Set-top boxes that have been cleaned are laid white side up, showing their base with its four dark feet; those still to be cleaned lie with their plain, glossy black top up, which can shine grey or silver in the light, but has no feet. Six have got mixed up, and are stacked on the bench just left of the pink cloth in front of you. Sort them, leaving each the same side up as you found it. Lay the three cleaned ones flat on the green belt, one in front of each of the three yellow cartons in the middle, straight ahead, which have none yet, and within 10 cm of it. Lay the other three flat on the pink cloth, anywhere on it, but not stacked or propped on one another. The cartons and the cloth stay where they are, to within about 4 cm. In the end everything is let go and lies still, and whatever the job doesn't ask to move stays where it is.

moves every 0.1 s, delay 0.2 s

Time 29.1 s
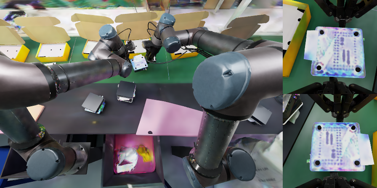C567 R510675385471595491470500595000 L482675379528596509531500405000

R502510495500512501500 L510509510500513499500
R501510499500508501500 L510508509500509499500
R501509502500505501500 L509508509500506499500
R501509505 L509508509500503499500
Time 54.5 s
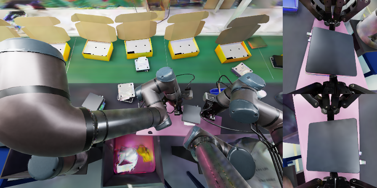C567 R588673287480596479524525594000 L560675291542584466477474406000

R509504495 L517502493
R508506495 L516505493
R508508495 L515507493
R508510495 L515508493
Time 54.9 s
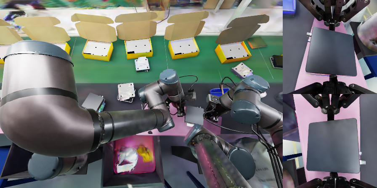C567 R592674286481596479524525594000 L564676290543584466476474406000

R508511495 L514509494
R507511496 L513509494
R506511496 L512509495
R505510496 L511508495
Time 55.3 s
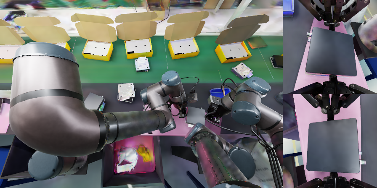C567 R595676285481596479524525594000 L567678289543584466476474406000

R505509496 L510507495
R504508497 L510507495
R504507497 L509506496
R503507497 L508505496
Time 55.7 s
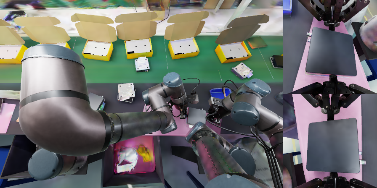C567 R597678284481596479524525594000 L569680288543584466476474406000

R502506497 L507505496
R502506498 L507504496
R502505498 L506504497
R501505498 L506504497
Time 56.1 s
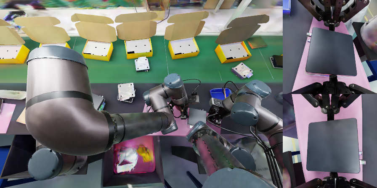C567 R598680283481596479524525594000 L570681288543584466476474406000

R501504498 L506504497
R501504498 L505504497
R501504498 L505503497
R501504498 L505503497
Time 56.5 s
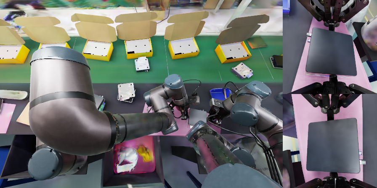C567 R599681283480596479524525594000 L571682287543583466476474406000

R501504498 L505503497
R501504498 L505503497
R501504498 L505504497
R501504498 L505504498
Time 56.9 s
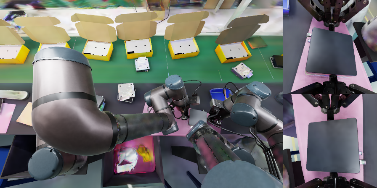C567 R600681283480596479524525594000 L571683287543583466476474406000

R501504498 L505504498
R500503499 L504503498
R500503499 L503503498
R499502499 L503502498
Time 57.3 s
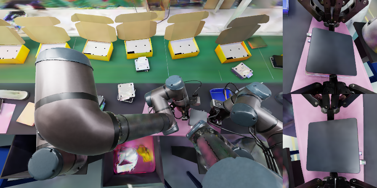C567 R600682283480596479524525594000 L572683287543583466476474406000

R499501499 L503501498
L502501498
L502501498
R498501499 L502501498
R498501499 L502501498
R498501499 L502501498
R498501499 L502501498
R498501499 L502501498
L502501498
L502501498
L502501498
R502500499 L498501499
R506500498 L494501500
R505495498 L492496501
R503489499 L489491502
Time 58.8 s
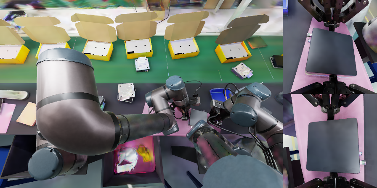C567 R601682282480596479524525594000 L572684287544583466476474406000

R501484500 L489484504
R499480502 L489479504
R497478502 L490478503
R496477502 L490477503
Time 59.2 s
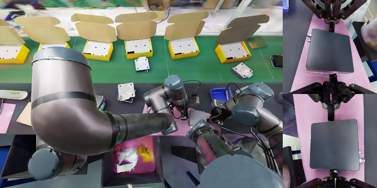C567 R601681282480596479524526594000 L570682287544583466476474406000

R496477503 L490477503
R496477503 L490477503
R497481502 L491481503
R498486502 L494486502
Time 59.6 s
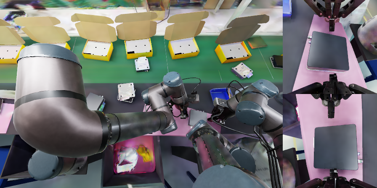C567 R600675282480596479524526594000 L568677288544583466476474406000

R499492501 L496492501
R494494503 L492494502500499500500
R489495505500499500500 L487495504
R484495508 L483495506501498500500
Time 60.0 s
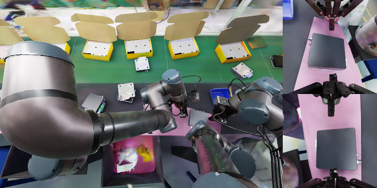C567 R600672283480596479524526594000 L567673288544583466476474406000

R481495509501498500500 L480495507
R479495510 L478495508502498500500
R479495510502497501500 L477495508502497501500
R478495510502497501500 L477495508502497501500
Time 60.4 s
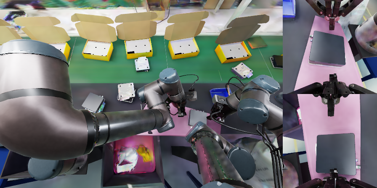C567 R596671284480596479523526594000 L563672289544583467477475406000

R478495511502497501500 L477495508502497501500
R483496509 L481496507
R483497509 L481496507
R482497509501498500500 L481496507502498501500
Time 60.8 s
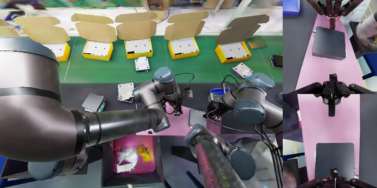C567 R591670286480596480521524595000 L558671291544584469479476405000

R481497510502498500500 L479496508
R479496510502498500500 L478496508502498501500
R479496511502498501500 L477496508502498501500
R478496511502498501500 L476497508502497501500
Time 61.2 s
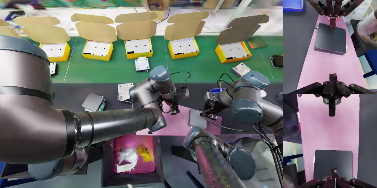C567 R587669288480596481519523595000 L553670293544585471481477405000

R478496511502497501500 L476497508502497501500
R478497511502497501500 L476497508502497501500
R482497509 L481497507
R482497509 L481497507
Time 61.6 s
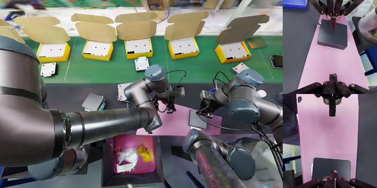C567 R581668291479596482517522596000 L548670295544586473483478404000

R482497509501498500500 L481497507502498501500
R481497510501498501500 L479497507
R479497510502498501500 L478497508502498501500
R478497511502498501500 L477497508502498501500
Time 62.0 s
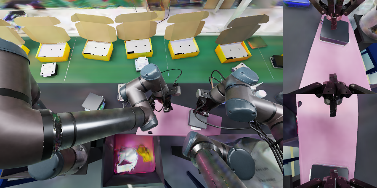C567 R577668293479596483515521597000 L543669297544586475485479403000

R478497511502498501500 L476497508502497501500
R478498511502497501500 L476497508502497501500
R478498511502497501500 L476497508502497501500
R482498509 L480498507
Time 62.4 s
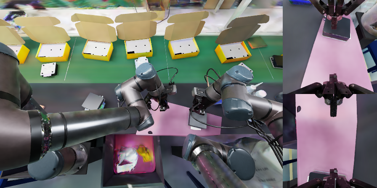C567 R571667295479596484513519597000 L538668299543587477487481403000

R482498509 L481498507
R481498509501498500500 L480498507501498501500
R480498510501498500500 L479498507
R479497511502498501500 L477498508502498502500
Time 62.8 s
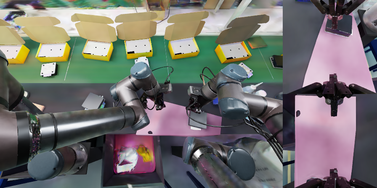C567 R567667297479596484511518598000 L533668300543588479489482402000

R478497511502497501500 L477498508502498502500
R478497511502497501500 L476498508502497502500
R478498511502497501500 L476498508502497501500
R477498511502498501500 L476498508502497501500
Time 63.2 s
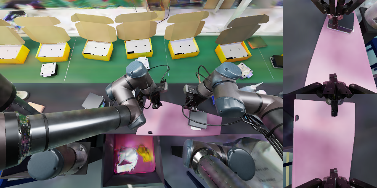C567 R562666299478596485509517598000 L528667302543588481491483402000

R482498510 L481498506
R482498510501498501500 L481498506
R481498510 L481498507502498501500
R480498510501498501500 L479498507
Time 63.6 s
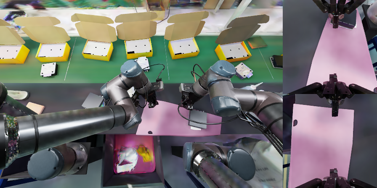C567 R557666302478597486507516599000 L522667304542589483493484401000

R479498511502497501500 L477498508502498502500
R478498511502497501500 L476498508502497502500
R477498511502497501500 L476498508502497502500
R477498511502497501500 L476498508502497501500
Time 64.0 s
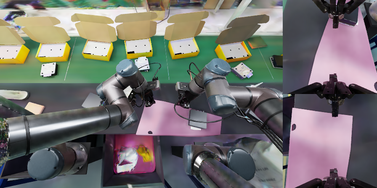C567 R552665304477596487505515599000 L518666306542590485495486401000

R477498511 L476498508501497501500
R482498509 L480498506
R482498509501498501500 L480498506501498501500
R481498509 L480498506
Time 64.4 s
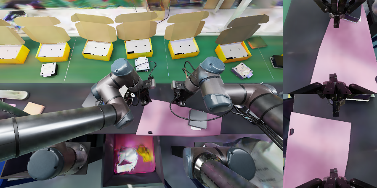C567 R546665306477597488503513599000 L512666308541590487497487401000

R480498510501498501500 L479498507502498501500
R478498511502498501500 L478498508502498502500
R478498511502497501500 L477498508502497502500
R477498511502497501500 L476498508502497502500
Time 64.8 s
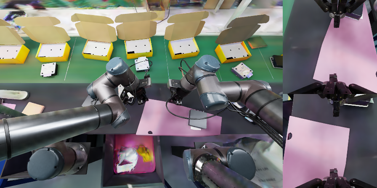C567 R542665308476596488501513599000 L507665309541591489499488401000

R477498511502497501500 L476498508501497502500
R477498511502497501500 L476498508501498501500
R482498510 L480499506
R482498510 L480499506501498501500
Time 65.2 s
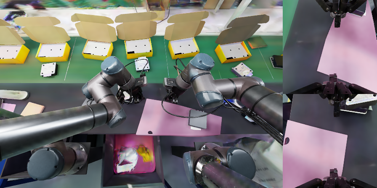C567 R537664311476596489499511599000 L502665311539591491501489401000

R481498510501498501500 L480499506
R480498510 L479499507502498502500
R478498511501498501500 L478498507502497502500
R477498511502497501500 L477498508502497502500
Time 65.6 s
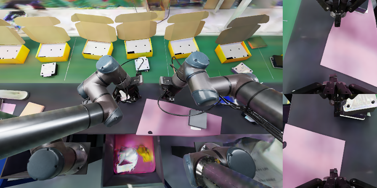C567 R532664313475596490497510599000 L497664313539592492503490401000

R477498511502497501500 L476498508502497502500
R477498511502497501500 L476498508502497501500
R477498511502497501500 L476498508501497501500
R481499509 L480499506
